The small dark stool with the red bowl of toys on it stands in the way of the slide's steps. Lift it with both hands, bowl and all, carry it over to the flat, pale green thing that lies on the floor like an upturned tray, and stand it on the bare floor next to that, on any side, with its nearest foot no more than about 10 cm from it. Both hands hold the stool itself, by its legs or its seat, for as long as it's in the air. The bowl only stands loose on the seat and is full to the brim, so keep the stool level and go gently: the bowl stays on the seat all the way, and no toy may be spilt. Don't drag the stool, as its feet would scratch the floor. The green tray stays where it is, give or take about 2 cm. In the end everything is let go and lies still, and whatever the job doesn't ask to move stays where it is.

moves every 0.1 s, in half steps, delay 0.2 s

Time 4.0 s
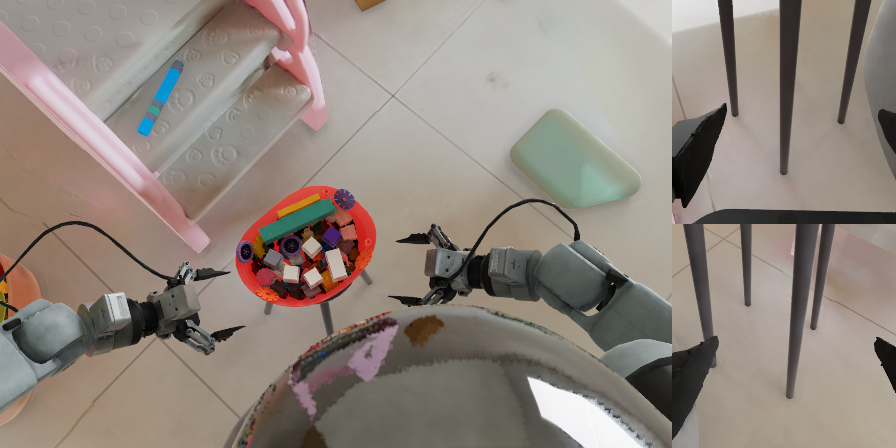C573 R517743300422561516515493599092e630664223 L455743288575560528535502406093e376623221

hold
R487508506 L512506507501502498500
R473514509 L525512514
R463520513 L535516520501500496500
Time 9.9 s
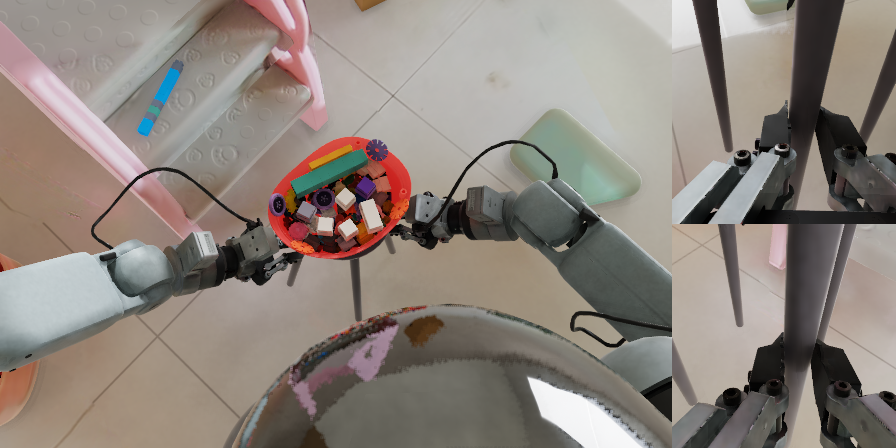C573 R513744322421561512510493599014e624676242 L487742313577556531538500407016e390627252

R554498549503496499490 L557494542502494501490
R557498546502496501490 L560494539
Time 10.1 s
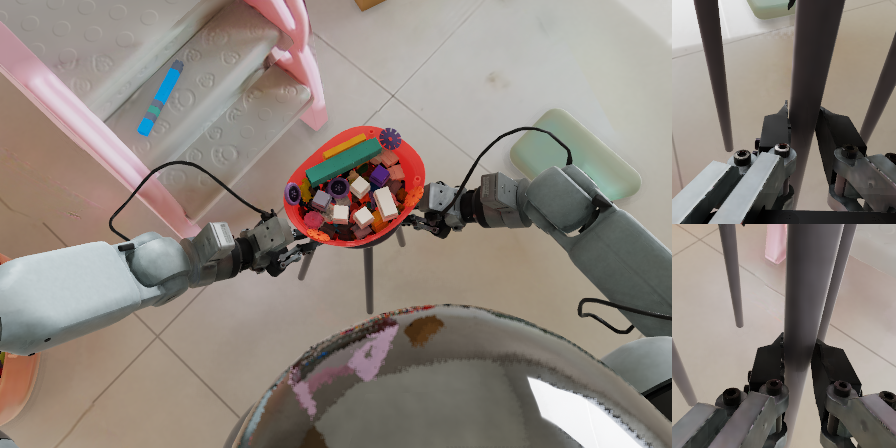C573 R517744326421561511509494599014e624675244 L491742315576556532539500408016e392627256

R557498546502496501490 L561494537501496498490
R557498546500496500490 L561494537503494499490
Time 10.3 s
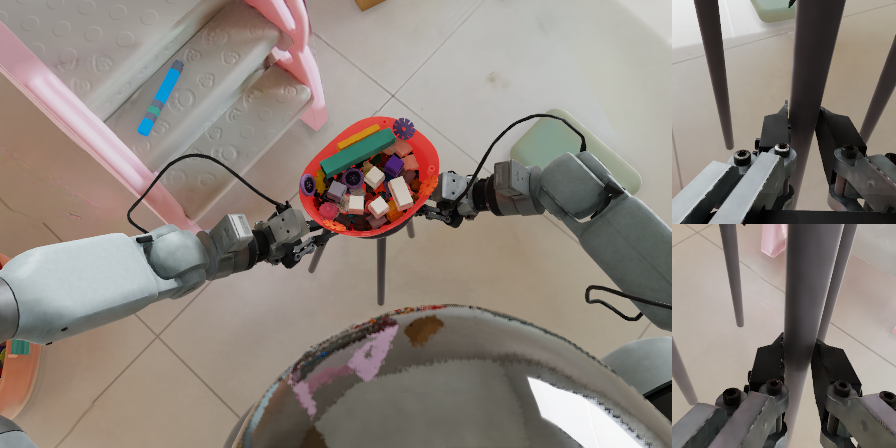C573 R523744330421561509506493600015e626674248 L498742320575557534541500409016e396629260

R560498545500496500490 L563494536503494499490e543504543
R560498545502496501490 L563492536503494499490e547502544
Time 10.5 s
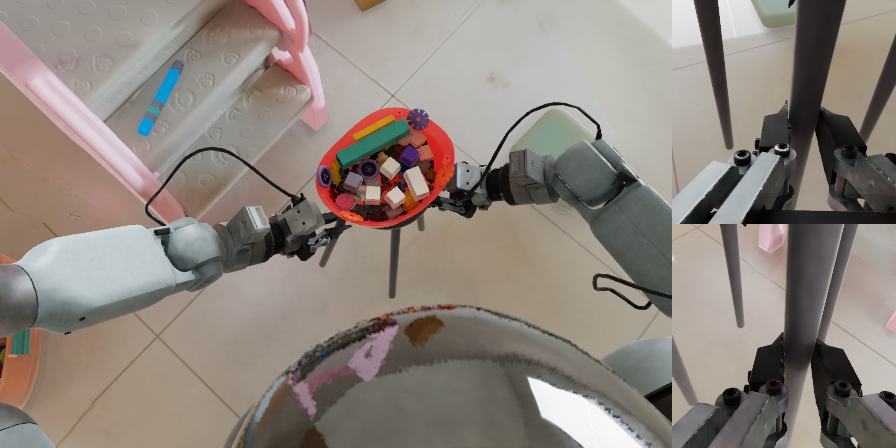C573 R529744334421561507504493600015e626672251 L503742323574557535543500410016e400630264

R560498545502496501490 L563492536503496499490
R558498543 L564492534501496498490
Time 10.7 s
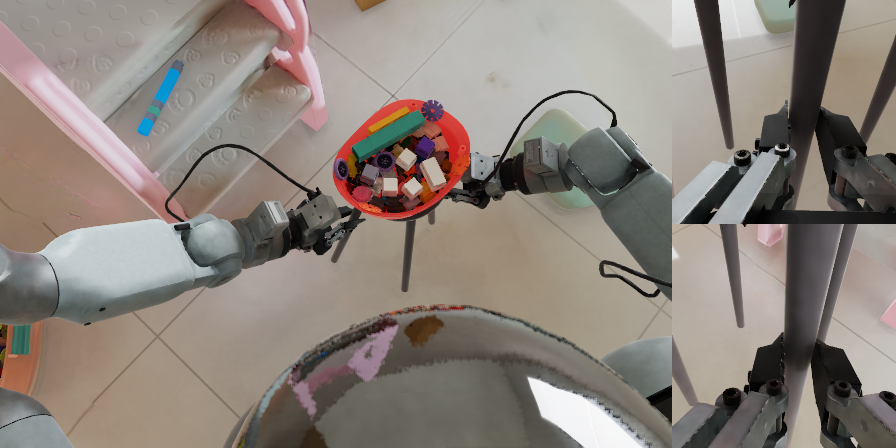C573 R535744338421561506502493600015e627671254 L509742326573557537545501411016e404631267

R560498543501496498490 L564492534501494498490
R560498543 L564492534503494499490
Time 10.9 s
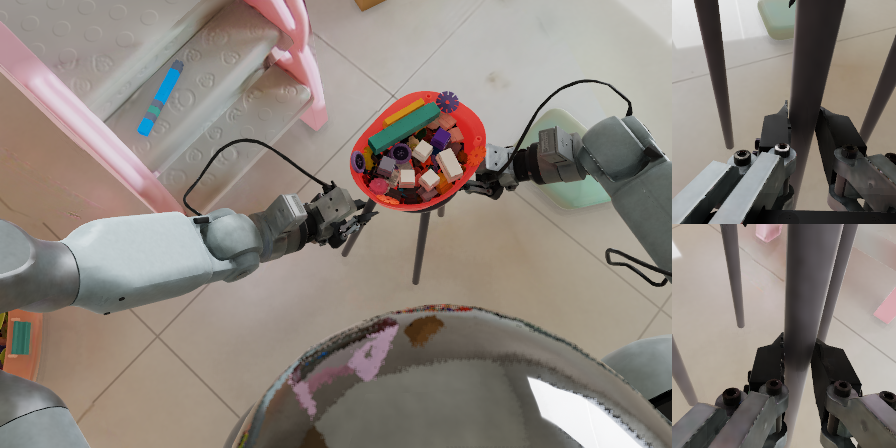C573 R539744340421561505501493600015e627671256 L514742329573557538546501411016e407631270

R560496543500496500490 L566492535
R561498541 L564494534501496498490
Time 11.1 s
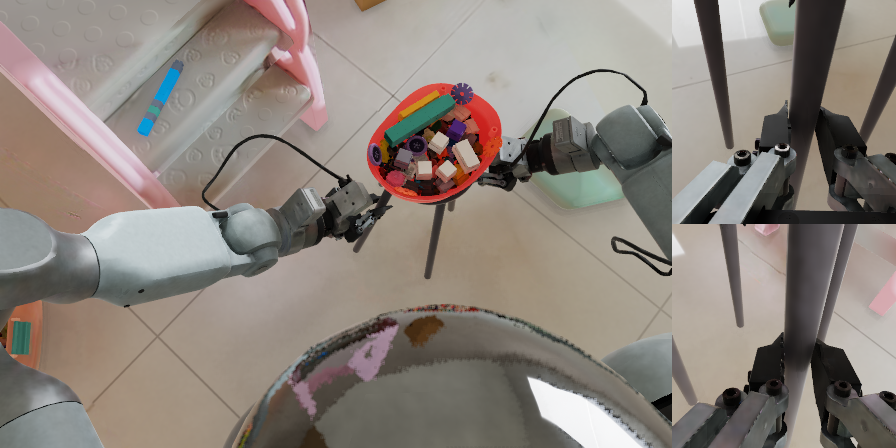C573 R546743345421561503498493600015e626670260 L521742332572557540548501412016e412634273

R560500545500498500490 L565494537
R560502545e501478548 L563496536503496497490
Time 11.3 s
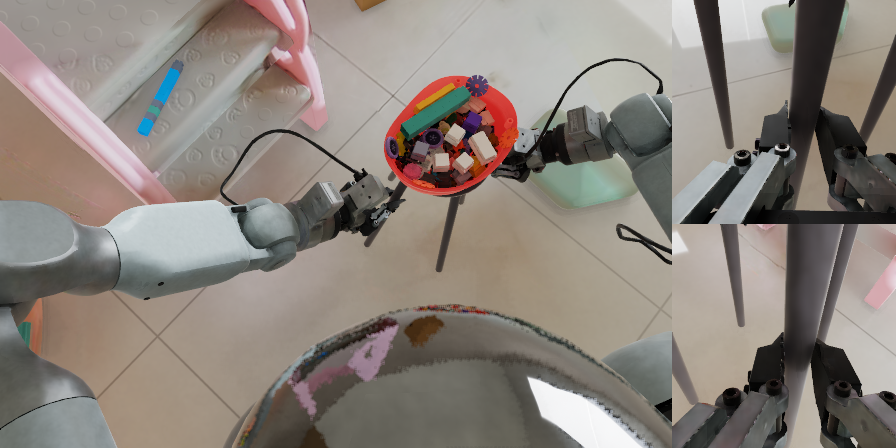C573 R550744347421561502497493600015e626670262 L526742334571557541549501413016e415635275

R554504543502498501490e500476549 L560500534503496497490
R554510538 L557504531
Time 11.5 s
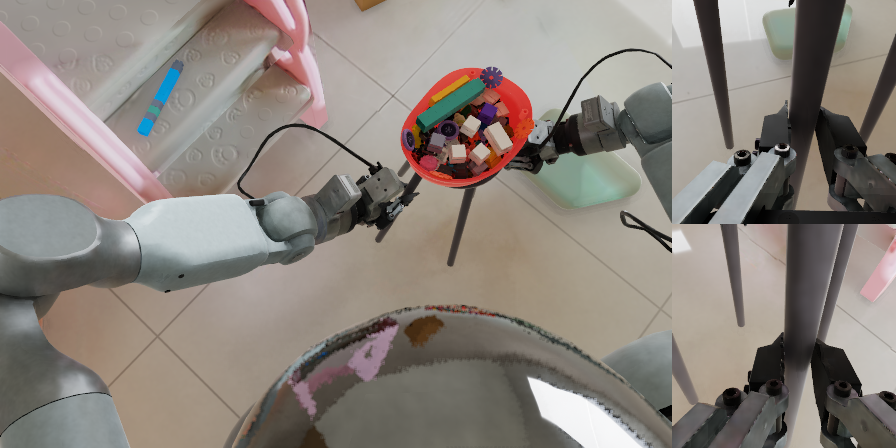C573 R557744352421561500495493600015e625668267 L533743339571557542551501414016e421638277

R542514534 L545508527
R536516529 L538510524501498498490
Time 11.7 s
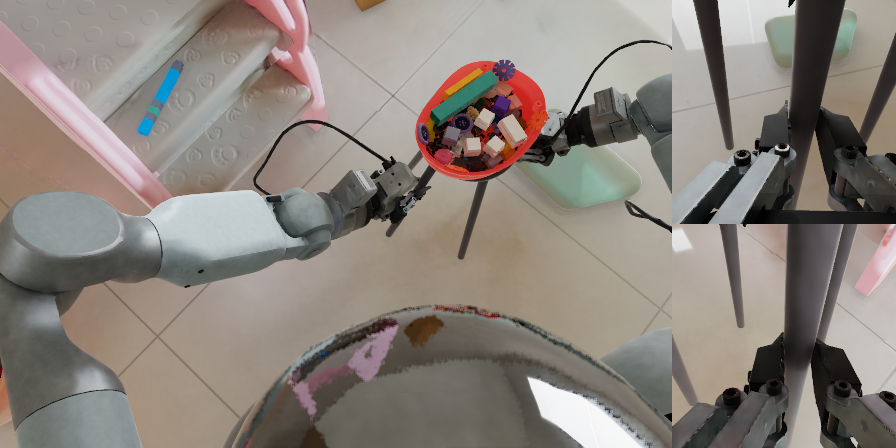C573 R562745355421561499494493600015e625667272 L538744341571556543552501414016e425640279

R520512519e496486526 L525504514
R517512517e500482528 L519506512
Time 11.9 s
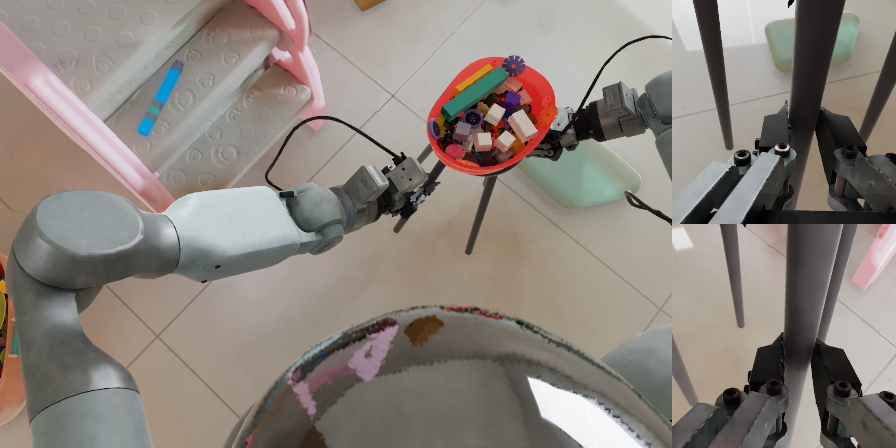C573 R565747357421561499493493600015e623667274 L541745344570556543552501415016e428642280

R517512517 L520506514
R516510513 L518504509
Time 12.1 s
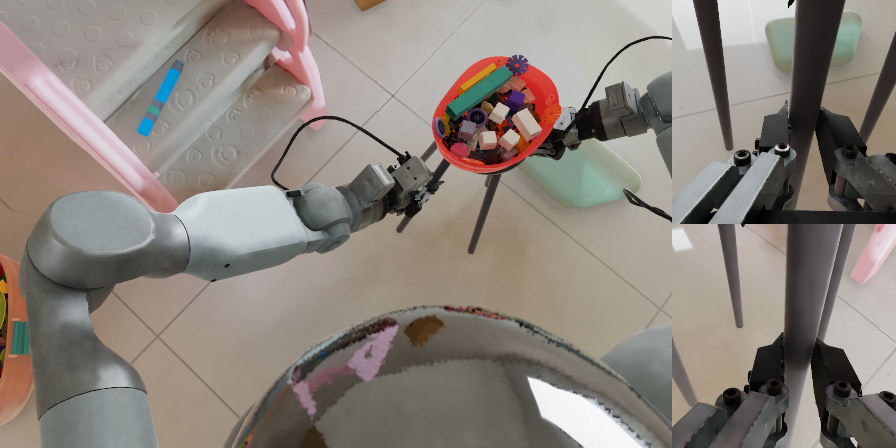C573 R566748358420561500494493600014e623666277 L542746344570557544552501415016e430644280

R509510510 L510504506e504518495
R505512509 L509506504e504518495
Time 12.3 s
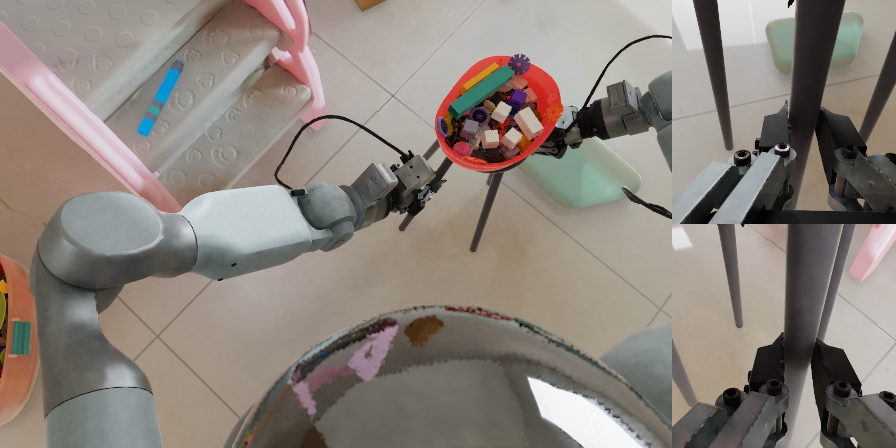C573 R568749359421561499494493600014e622666278 L544748345570556544552501415016e431645280

R504512506e497490518 L507506503
R504510506e499486519 L507506503
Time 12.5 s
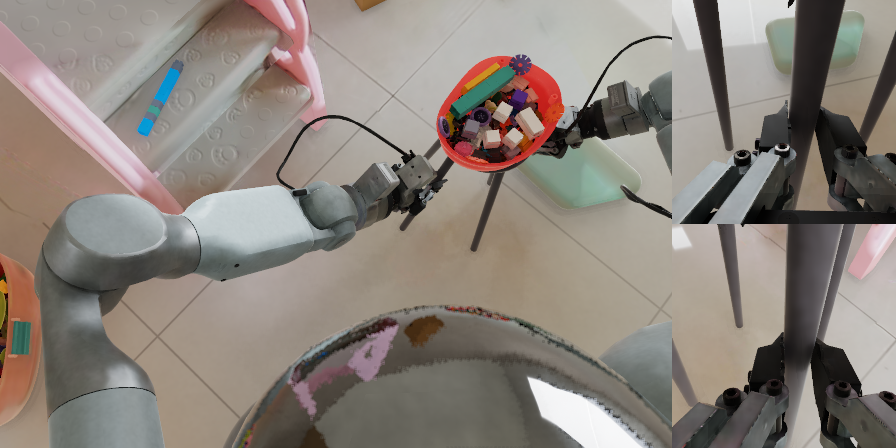C573 R568750359421561499494493600014e622666279 L544749345570556544552501415016e432646280

R507510505 L509506504
R506506507 L507500503
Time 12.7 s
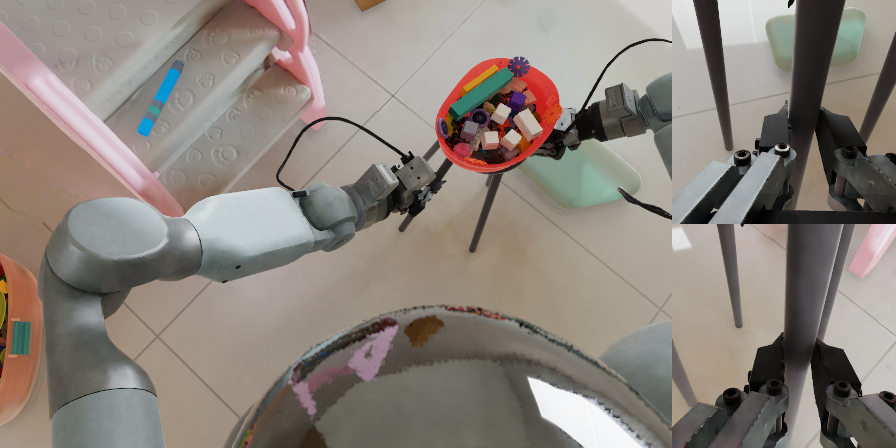C573 R568752359420561500494493600014e621666280 L544750346570556544553500415016e432648279

R502506505 L506502502
R500508504 L504504501
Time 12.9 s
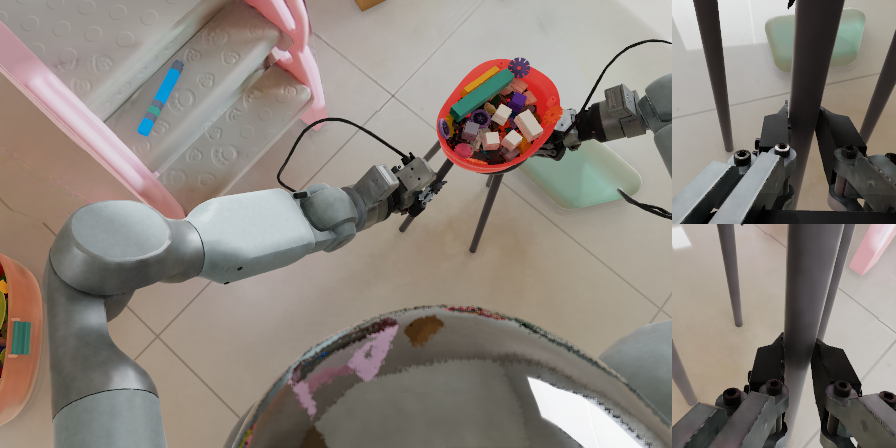C573 R568752360421561500494493600014e621665281 L544751346570556544552501415016e432649279

R501506503e497494512 L504504500
R500506500e498494510 L503504499
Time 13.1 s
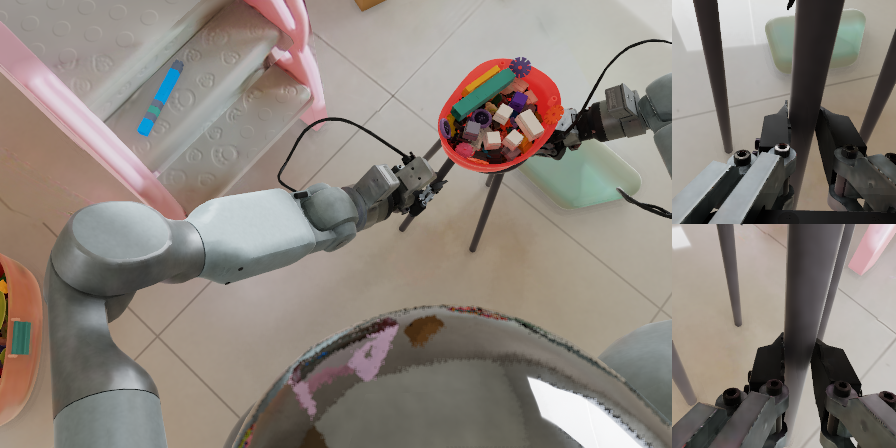C573 R568753360421561500494493600014e621665281 L545751346571556544552501415016e432649279

R501506498 L503504497
R500506500 L501504496
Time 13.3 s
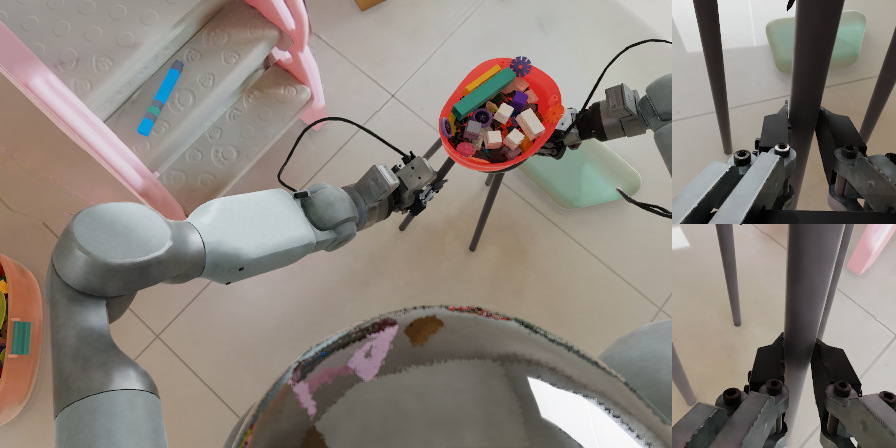C573 R569753361420561500495492600014e621665281 L545751346571555544552501415016e432650279

R500506500 L501504496
R501506498 L501504496
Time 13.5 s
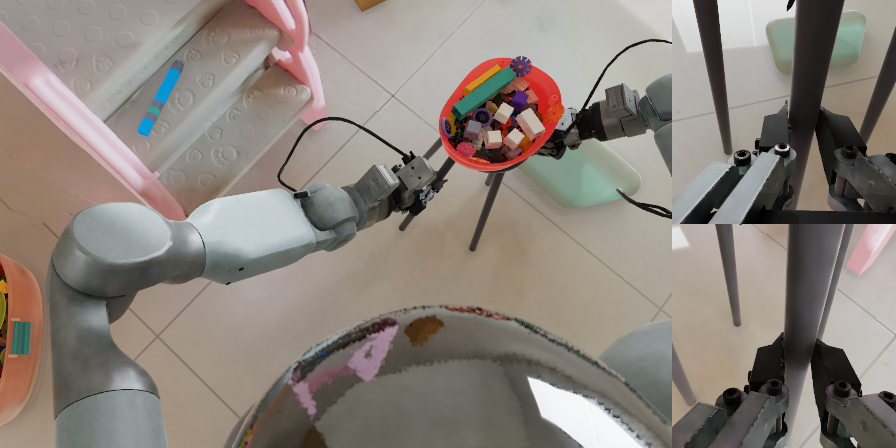C573 R569753361420561500495492600014e621665282 L545751346571555544552501415016e432650279

R501506498 L501504496
R501506498 L501504496
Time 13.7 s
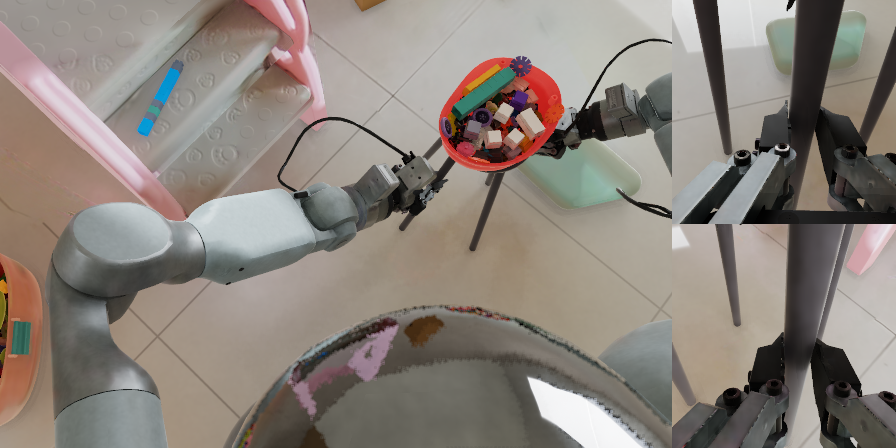C573 R569753361420561500495492600014e621665282 L545751346571555544552501415016e432650279

R501504498 L501504496
R501504498500498500521 L501504496499500502520
R501504498500498500521 L501504496499500502520
R501504498498500499519 L503502497500500500517
R500500500500500500507 L506500496500500500506
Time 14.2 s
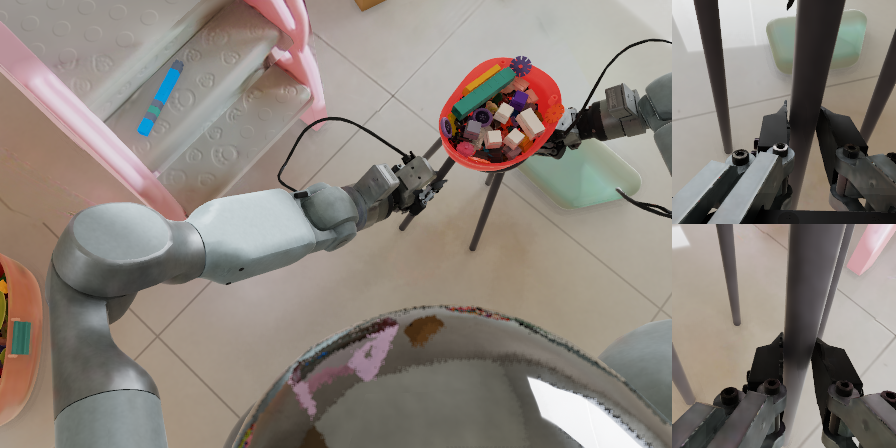C573 R569753360421561500494492600027e621665282 L544751347570556544553501415028e432650279

L503500497
L503498499
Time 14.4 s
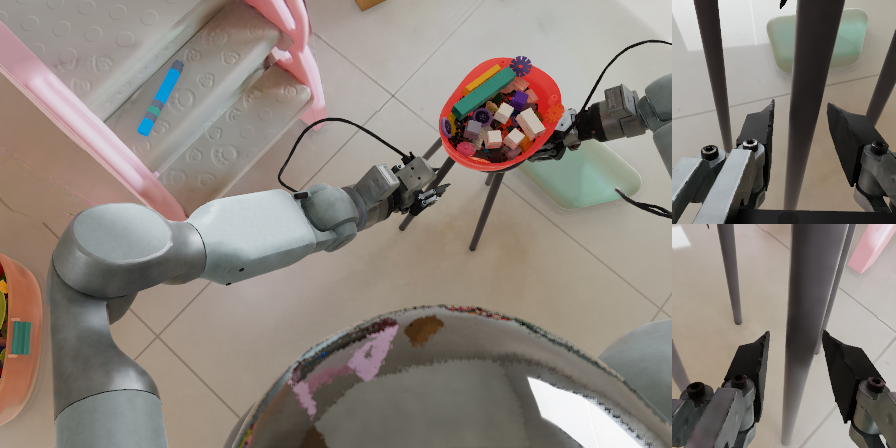C573 R569754360421561500494493600033e621665282 L544751346570556544553501415034e432650279

L503498499
hold
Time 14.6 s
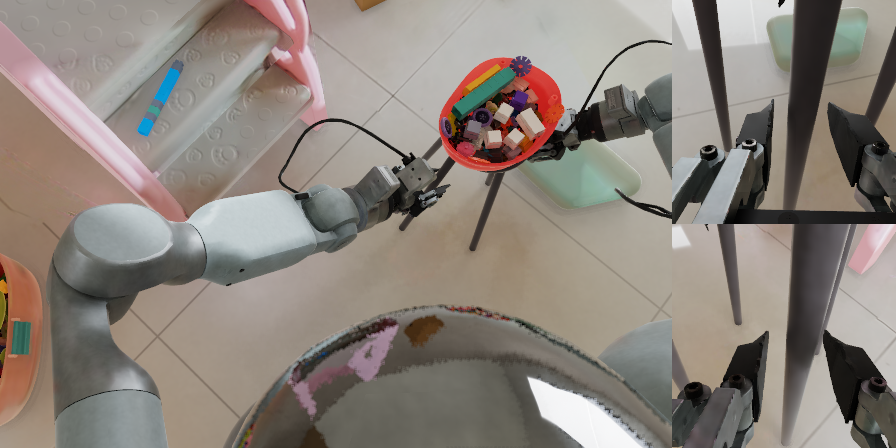C573 R569754360421561500494493600034e621665282 L545752346570556544553501415034e432650279

R508492501500500500540 L493492495500500500540
R519484501500500500540 L485486490500500500540
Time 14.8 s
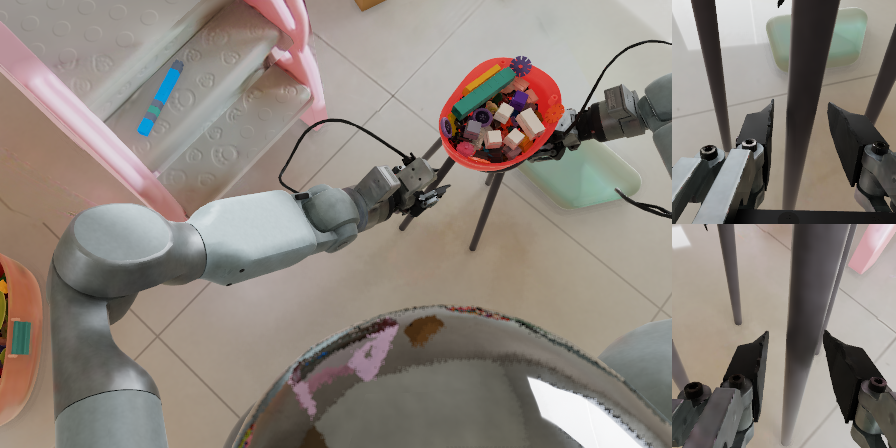C573 R569753360420561500494492600034e621665282 L545751346570556544553501415034e432650279

R535468503500500500540 L466474482500500500540
R547460501500500500531 L458464477500500500530
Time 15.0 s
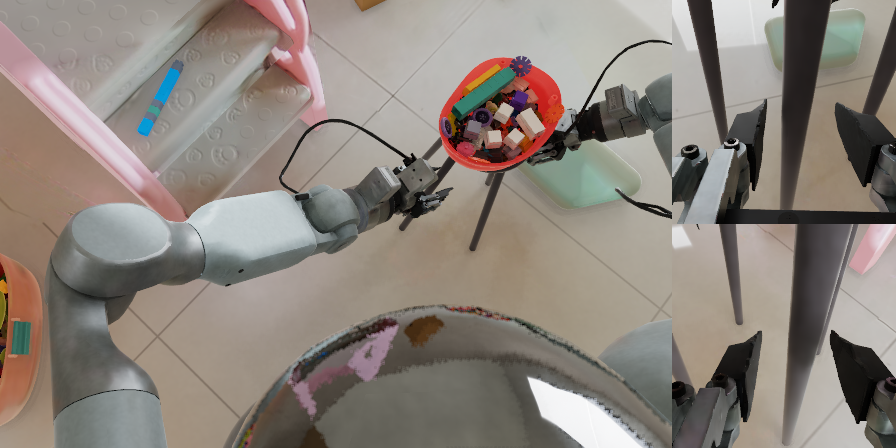C573 R570752360420561499494493600061e621664282 L544750345570556544553501415062e430649278

R555452502500502500519 L453454471500500500519
R557446503500502500510e530454499 L456450465500502500509
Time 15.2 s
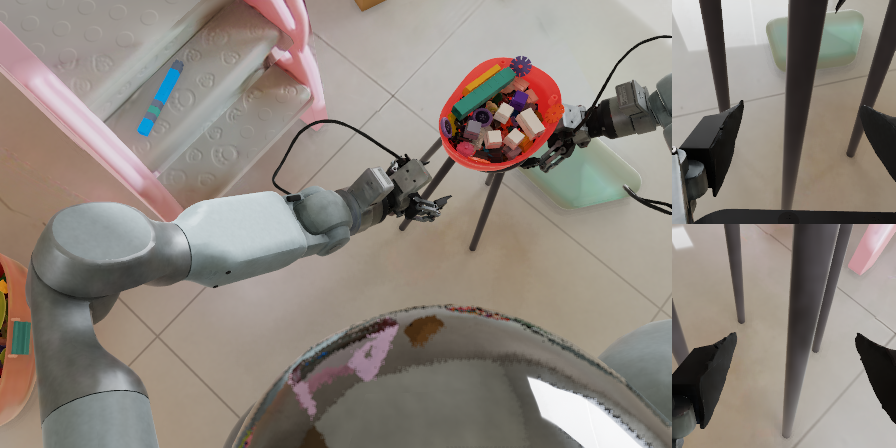C573 R574748360420560499493493600082e623662282 L539746343570556545553501415083e426646278

R549448502e528452500 L463452468
R541454499 L467456474
